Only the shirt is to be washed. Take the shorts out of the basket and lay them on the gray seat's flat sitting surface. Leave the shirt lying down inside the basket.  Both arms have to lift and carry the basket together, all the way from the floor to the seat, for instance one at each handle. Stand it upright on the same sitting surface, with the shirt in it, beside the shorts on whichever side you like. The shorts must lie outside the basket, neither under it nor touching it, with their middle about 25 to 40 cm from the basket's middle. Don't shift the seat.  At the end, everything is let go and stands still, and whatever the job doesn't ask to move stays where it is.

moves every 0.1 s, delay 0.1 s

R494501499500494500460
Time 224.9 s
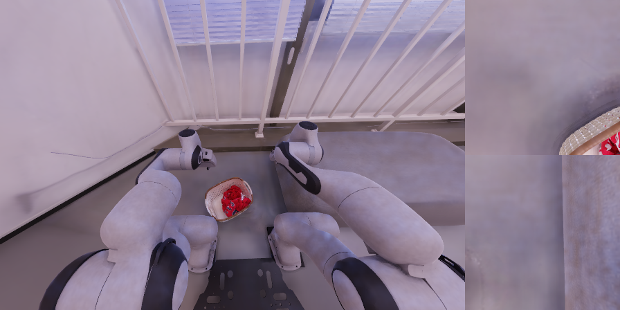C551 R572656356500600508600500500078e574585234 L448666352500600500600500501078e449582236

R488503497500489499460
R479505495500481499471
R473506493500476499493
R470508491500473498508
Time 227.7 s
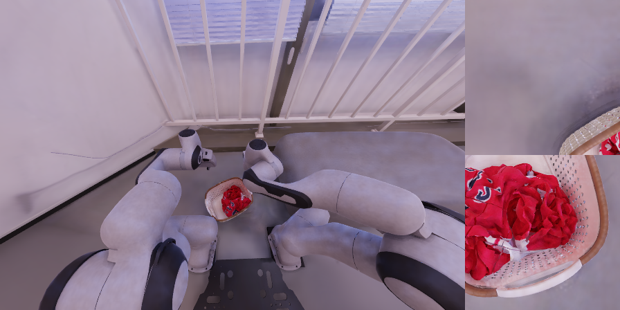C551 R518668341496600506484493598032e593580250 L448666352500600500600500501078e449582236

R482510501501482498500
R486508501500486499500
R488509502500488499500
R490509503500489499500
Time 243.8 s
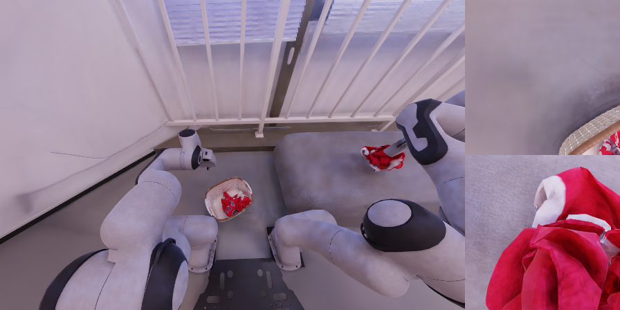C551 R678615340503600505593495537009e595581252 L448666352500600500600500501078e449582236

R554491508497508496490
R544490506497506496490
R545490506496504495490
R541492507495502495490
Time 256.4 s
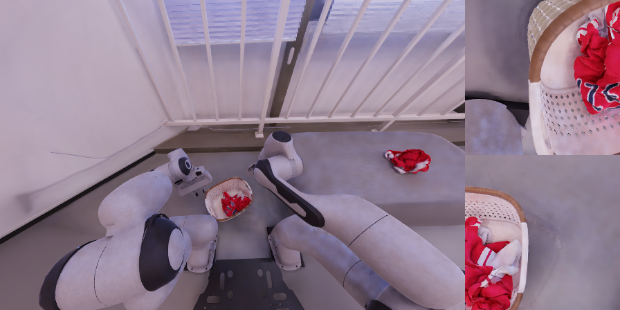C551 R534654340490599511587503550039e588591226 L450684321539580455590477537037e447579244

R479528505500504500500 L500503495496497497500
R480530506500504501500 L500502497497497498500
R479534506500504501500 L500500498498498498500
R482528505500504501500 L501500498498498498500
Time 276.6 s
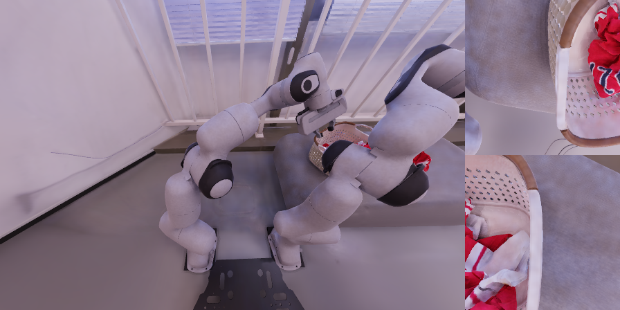C551 R677594370491599512587502550041e592580297 L593591347546578456586474544043e477587304

R497486499 L481500488498504502500
R497486499 L481501488499504502500
R497488499 L484502489499504501500
R497490499 L487503488499504501500
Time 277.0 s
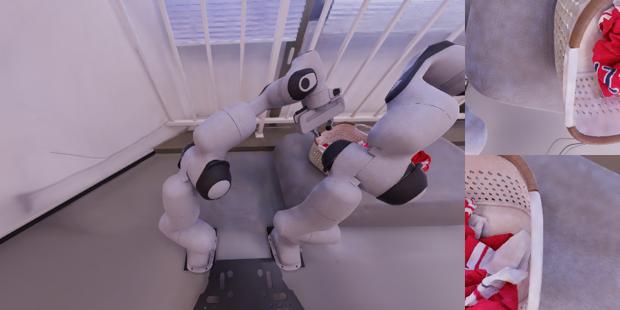C551 R677592369491599512587502550041e593580298 L590590347545578456586475544043e475586302

R496492500 L489504488499504501500
R496492500 L490504488498504501500
R496492500 L491504489498504501500
R497493500 L491504489498504501500
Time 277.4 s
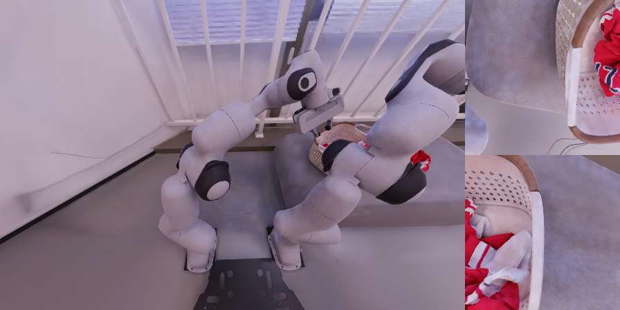C551 R677591369490599511587503550041e593581299 L589589347545578456586475544043e474585302

R498495500 L492504491499504501500
R499498500 L494503494
L496501496
L498500498
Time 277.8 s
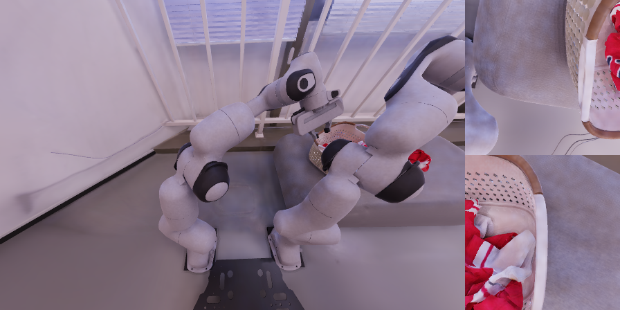C551 R676590369491599510587503550041e594581299 L588590345543577454588476541043e473584300

hold
hold
hold
L501500501
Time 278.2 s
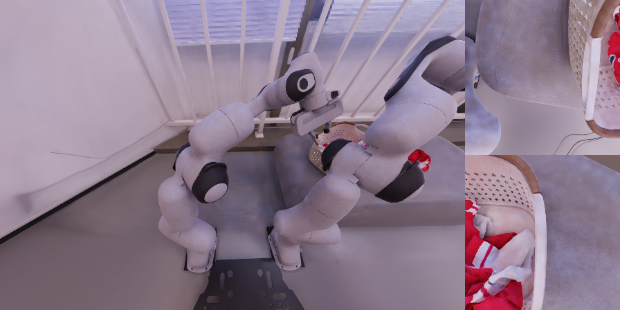C551 R676590369491599510587503549041e594581300 L587590344543578454588476541043e473584300

hold
hold
hold
hold
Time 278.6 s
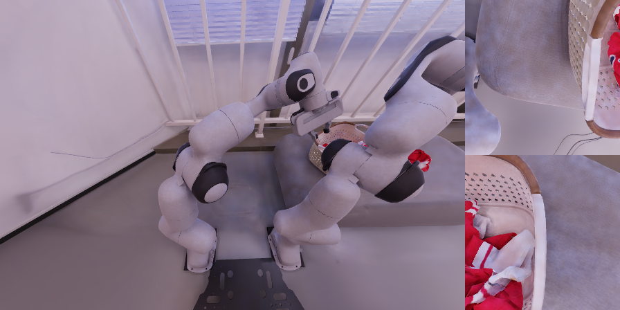C551 R676590369491599510587503548041e594581300 L587590344543578454588476541043e473584300

hold
hold
hold
hold
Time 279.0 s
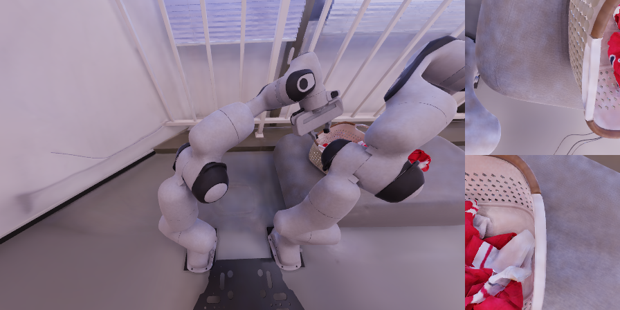C551 R676590369491599510587503548041e594581300 L587590344543578454588476541043e473584300

hold
hold
hold
hold
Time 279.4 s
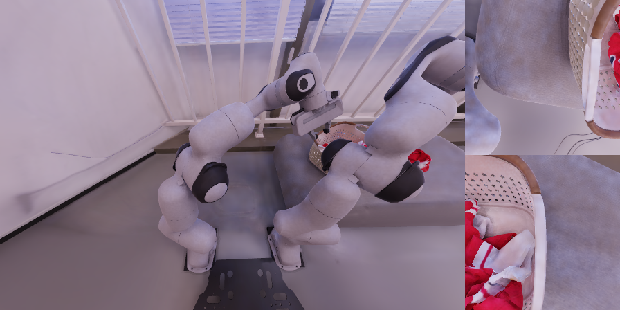C551 R676590369491599510587503548041e594581300 L587590344543578454588476541043e473584300

done
